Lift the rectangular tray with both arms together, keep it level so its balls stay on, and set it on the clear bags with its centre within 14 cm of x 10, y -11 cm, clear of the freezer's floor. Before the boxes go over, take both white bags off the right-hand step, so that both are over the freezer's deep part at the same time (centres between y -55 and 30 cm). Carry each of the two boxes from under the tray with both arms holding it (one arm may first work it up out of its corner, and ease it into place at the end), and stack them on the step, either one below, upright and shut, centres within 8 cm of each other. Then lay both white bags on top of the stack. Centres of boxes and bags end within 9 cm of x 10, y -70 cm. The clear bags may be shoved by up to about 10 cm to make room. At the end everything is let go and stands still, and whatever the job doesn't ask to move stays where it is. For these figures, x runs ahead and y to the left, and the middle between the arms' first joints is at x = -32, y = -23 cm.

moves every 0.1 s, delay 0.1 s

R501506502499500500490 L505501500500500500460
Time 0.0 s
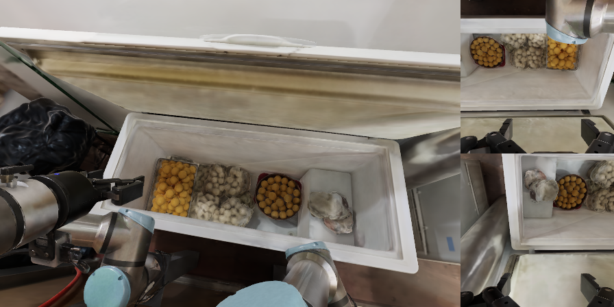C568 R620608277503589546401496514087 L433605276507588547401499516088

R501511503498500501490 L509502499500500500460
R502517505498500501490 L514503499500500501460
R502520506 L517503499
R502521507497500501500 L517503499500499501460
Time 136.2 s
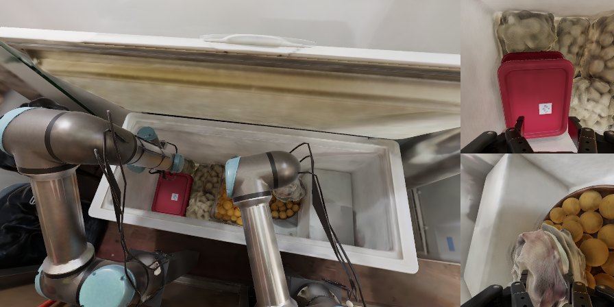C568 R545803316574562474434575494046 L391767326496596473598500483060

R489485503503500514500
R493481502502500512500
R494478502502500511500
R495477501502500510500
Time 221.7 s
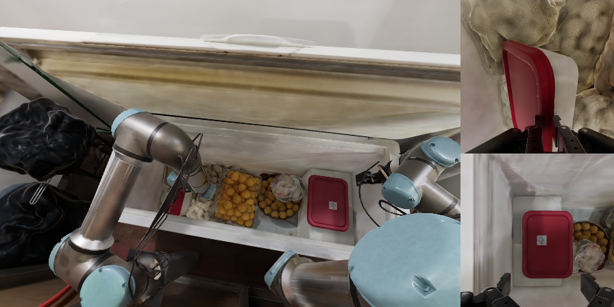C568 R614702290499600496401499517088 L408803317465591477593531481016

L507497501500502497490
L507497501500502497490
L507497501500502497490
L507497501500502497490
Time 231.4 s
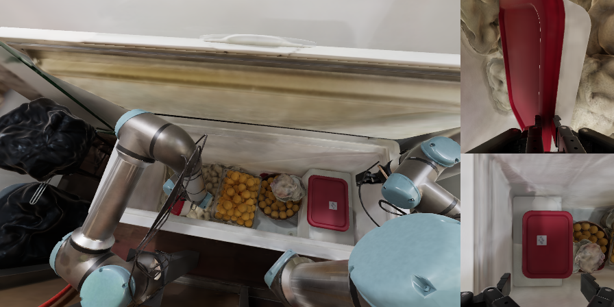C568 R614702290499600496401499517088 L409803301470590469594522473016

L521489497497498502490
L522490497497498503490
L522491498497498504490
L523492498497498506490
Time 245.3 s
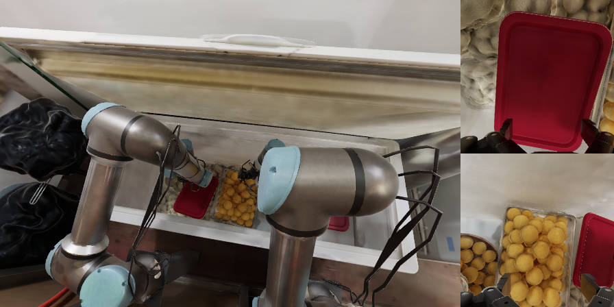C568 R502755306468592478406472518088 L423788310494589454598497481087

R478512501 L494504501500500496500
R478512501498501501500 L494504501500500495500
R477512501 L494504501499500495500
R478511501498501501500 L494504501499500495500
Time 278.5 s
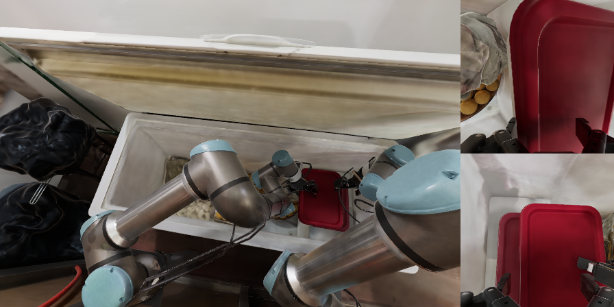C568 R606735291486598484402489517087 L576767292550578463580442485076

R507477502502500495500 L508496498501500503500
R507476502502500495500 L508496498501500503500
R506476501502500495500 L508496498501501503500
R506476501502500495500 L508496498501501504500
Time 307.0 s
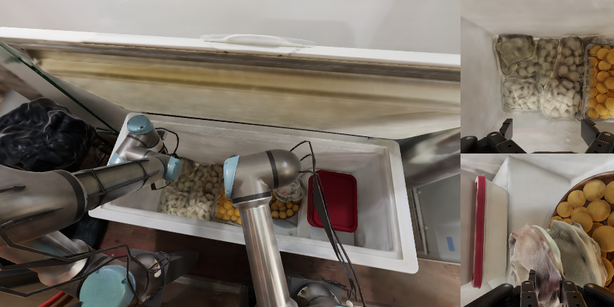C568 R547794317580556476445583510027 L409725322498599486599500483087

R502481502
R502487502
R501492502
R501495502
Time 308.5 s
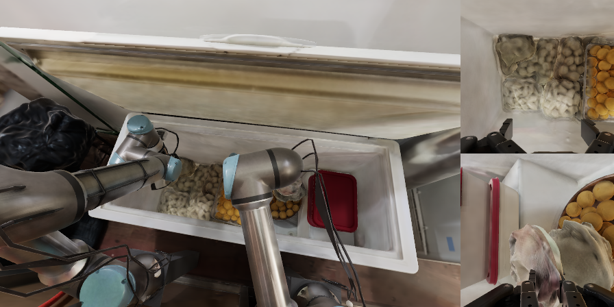C568 R547788317581554476447584510027 L409725322498599486599500483087

R500483495
R500482494
R500481494499502500490
R500479494499502500490
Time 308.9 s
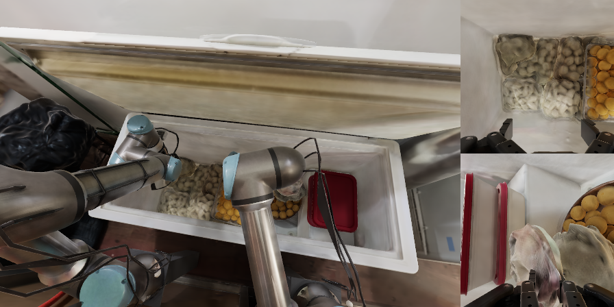C568 R547783316581553475447584510027 L409725322498599486599500483087

R500478494498503500490
R501477493498503500490
R501476493498503499490
R501476493
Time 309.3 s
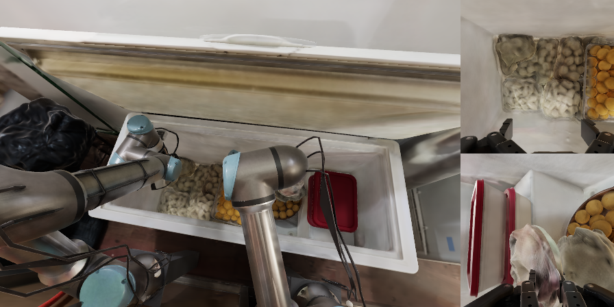C568 R547778315580553472447584510027 L409725322498599486599500483087

R500480494
R500480494499502500490
R500479494
R500478494498502500490
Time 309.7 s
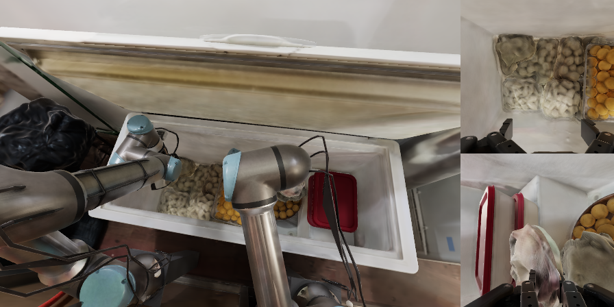C568 R547773313580552471448585510027 L409725322498599486599500483087

R500477494
R501476493498502500490
R501476493498502500490
R501476493498503500490
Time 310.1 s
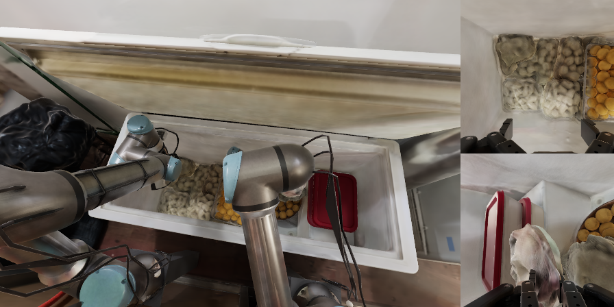C568 R547767312580552469448585509027 L409725322498599486599500483087

R500480494
R501480494
R502480493499502499490
R503479492499502499490
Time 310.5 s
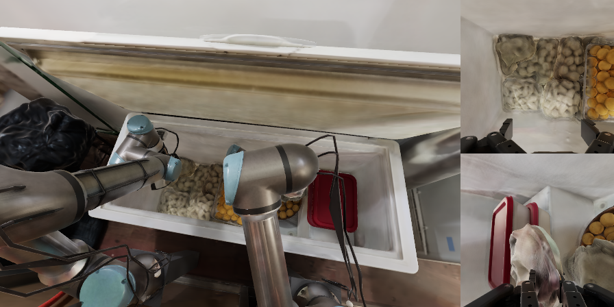C568 R548762311579552467448585509027 L409725322498599486599500483087

R503478492498503499490
R503477492498503500490
R503477492498503500490
R504477491498503500490
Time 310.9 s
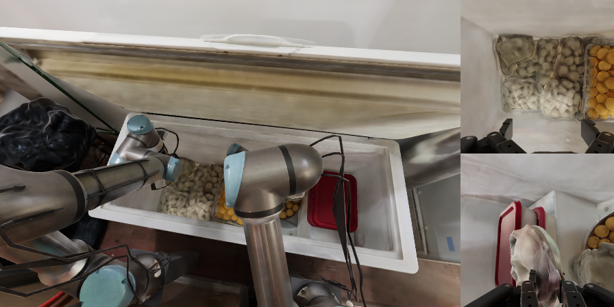C568 R548757309579551465449586509027 L409725322498599486599500483087

R503481493
R507483491498503500490
R510486490498503500490
R513487488498503500490
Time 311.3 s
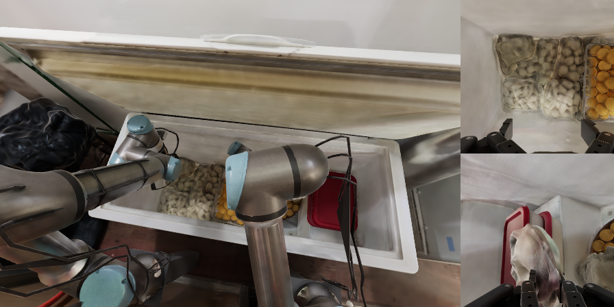C568 R549752307578550462449586509027 L409725322498599486599500483087

R515487487498503500490
R516488487498504500490
R517488487498504500490
R518488487498504500490
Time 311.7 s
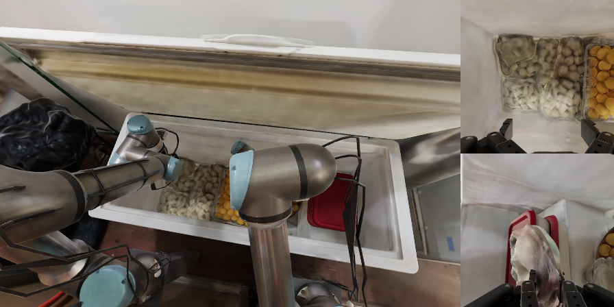C568 R553749304577550460450586509027 L409725322498599486599500483087

R514490489498503500490
R515493489498503500490
R516496489498503500490
R518498489498503500490
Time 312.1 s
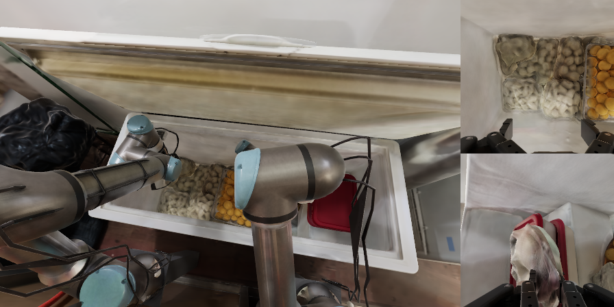C568 R556746302576549457450586510026 L409725322498599486599500483087

R520499488498503500490
R521499488498503500490
R522499488498503500490
R522499487498503500490
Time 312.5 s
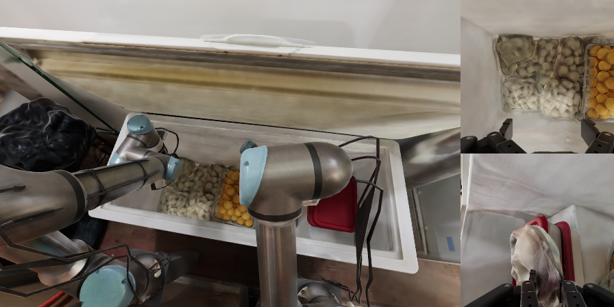C568 R561746299575548454450586509026 L409725322498599486599500483087

R518499489498503500490
R518500489498503500490
R518500489498503500490
R520500489498503500490
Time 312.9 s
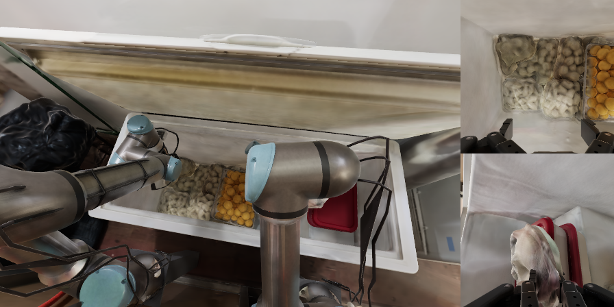C568 R566746296573547451450586509026 L409725322498599486599500483087

R521500489498503500490
R522500488498503500490
R522500488498503500490
R522501488498503500490
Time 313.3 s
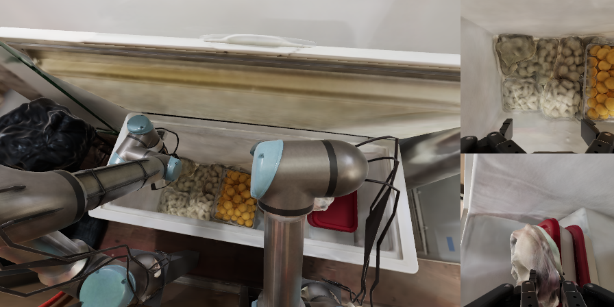C568 R571746294572547449451586509026 L409725322498599486599500483087

R518501490
R518501489498502500490
R518500489498503500490
R520500488498503501490
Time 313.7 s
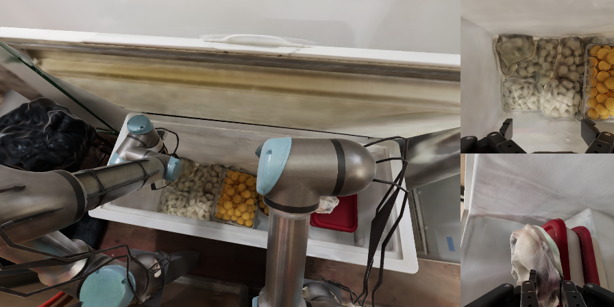C568 R575746291571546447451587509026 L409725322498599486599500483087

R521500488498503501490
R522500488498503501490
R522500488498503500490
R522500488498503500490
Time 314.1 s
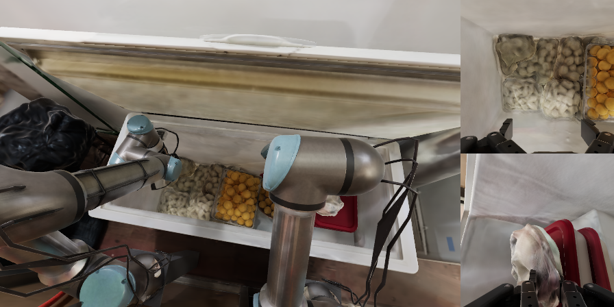C568 R580746288570545444451586509026 L409725322498599486599500483087

R518500490499503500490
R518500489499503500490
R518501489499503500490
R520501489498503500490
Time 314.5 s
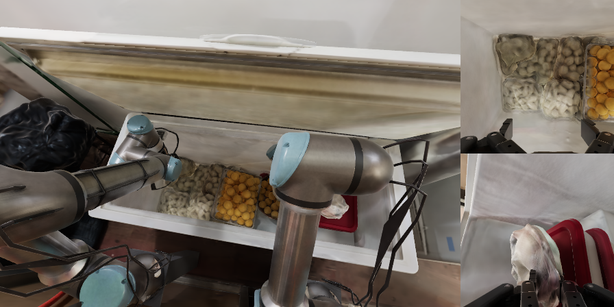C568 R585746286568545442451587509026 L409725322498599486599500483087

R521501488498503500490
R521501488498503500490
R521501487498503500490
R521501487498503500490
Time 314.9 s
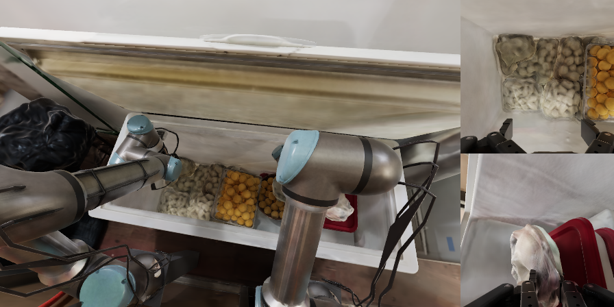C568 R590746283567544440451587509026 L409725322498599486599500483087

R518501489498503500490
R517505490
R517508490
R518511491498502501490
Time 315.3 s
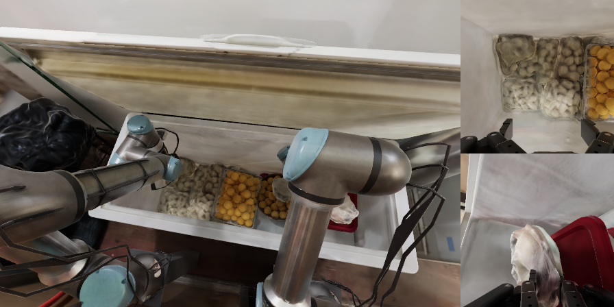C568 R594746281565543438451587510026 L409725322498599486599500483087

R518513491
R517516492
R516518493
R512516495
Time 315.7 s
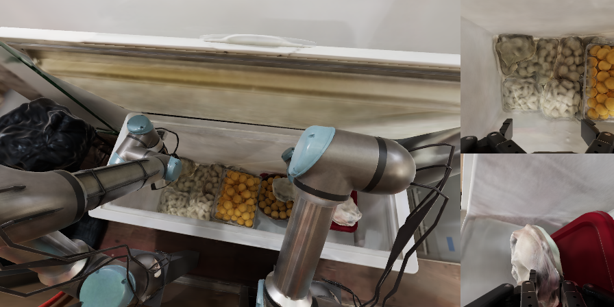C568 R599749279564543437451587509026 L409725322498599486599500483087

R508512497
R505507498
R502504499500500500518
R501503499500500500518
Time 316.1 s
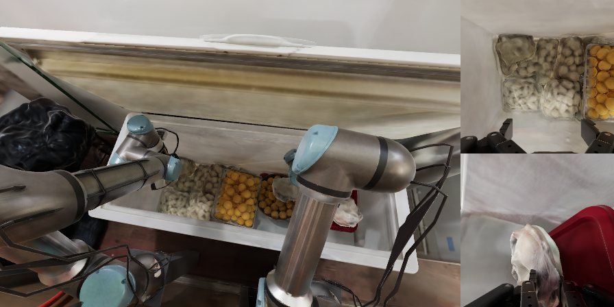C568 R601751278564543436451587509026 L409725322498599486599500483087

R500502499500500500518
R500502499499500500518
R500501499499500500513
hold
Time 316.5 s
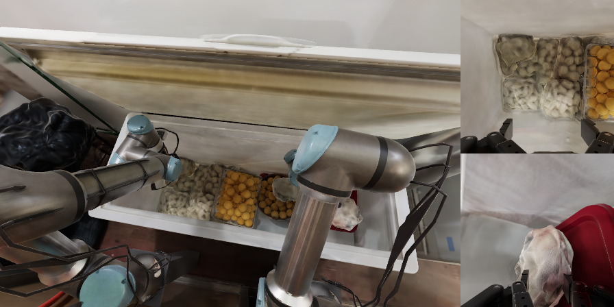C568 R601752278564543436451587509044 L409725322498599486599500483087

hold
hold
hold
hold
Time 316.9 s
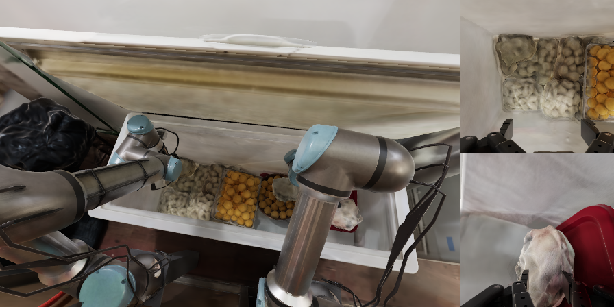C568 R601752278564542436451587508044 L409725322498599486599500483087

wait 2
R494499503
R489499505
R488499505
R485498507
R483497508
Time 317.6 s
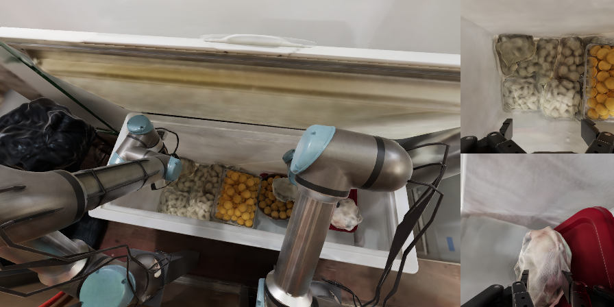C568 R599752278564542436451587508044 L409725322498599486599500483087

R481496509
R480496510
R480493509501500501500
R480490508502499503500
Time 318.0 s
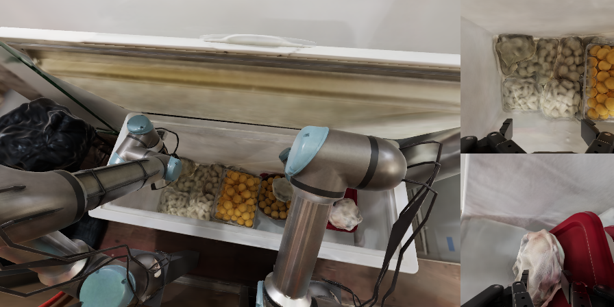C568 R595751280564542436451587508044 L409725322498599486599500483087

R480487507502499504500
R481486507502499505500
R481485506502499505500
R481484506502499505500
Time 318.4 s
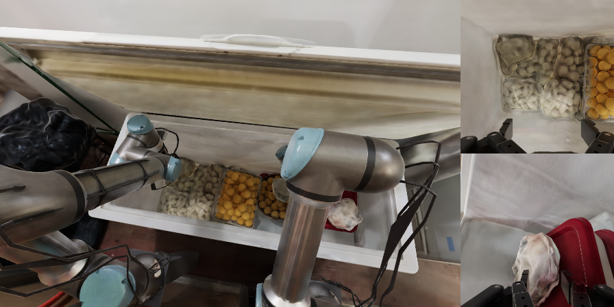C568 R591749282563545437449585509044 L409725322498599486599500483087

R482485505502499505500
R482485505502498505500
R482484505502498505500
R482484505502498506500
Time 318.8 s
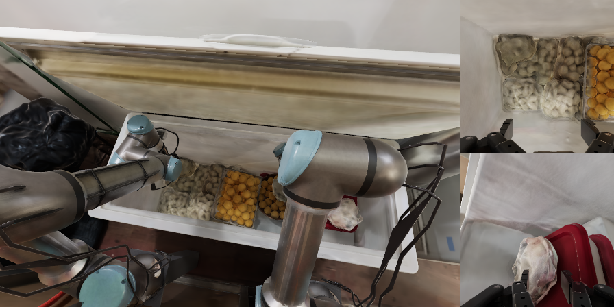C568 R587745283562549438445583510044 L409725322498599486599500483087

R482483505502498506500
R482483505502498506500
R482483505502498506500
R482483505502499506500
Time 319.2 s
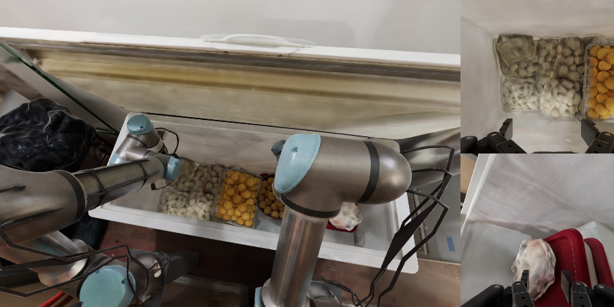C568 R582741285560553440441580511044 L409725322498599486599500483087

R486486503502499505500
R485492505502499504540
R484499507502498503540
R482504509503497503540
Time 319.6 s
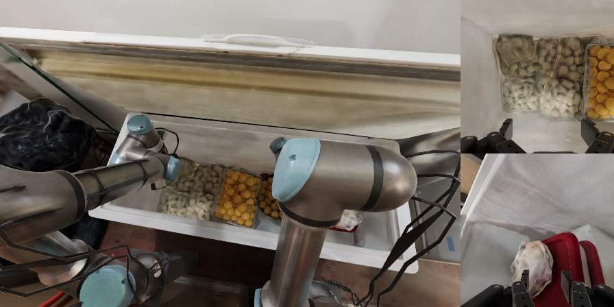C568 R579738286559556441438577511044 L409725322498599486599500483087

R481507511503497503539
R482508512503497502526
R481509512503497502512
R481510512503497502500
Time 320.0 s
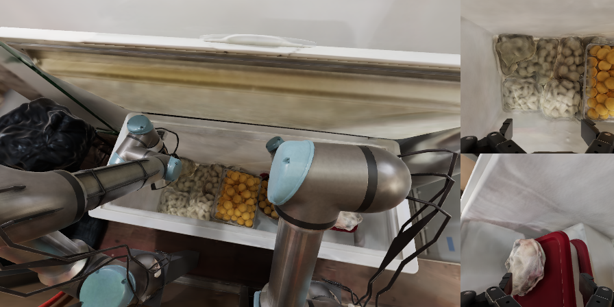C568 R575739288559559444436576512084 L409725322498599486599500483087

R480510512503497503500
R480510513504497503500
R480510513504497503500
R480510513504497503500
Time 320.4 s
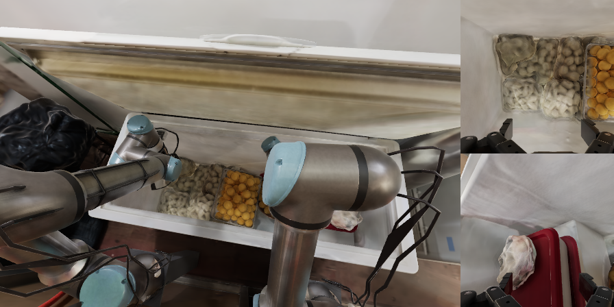C568 R570742291559561447434574512084 L409725322498599486599500483087

R480510512503497502500
R480510512503497502500
R480510512503497502500
R480511512503497502500
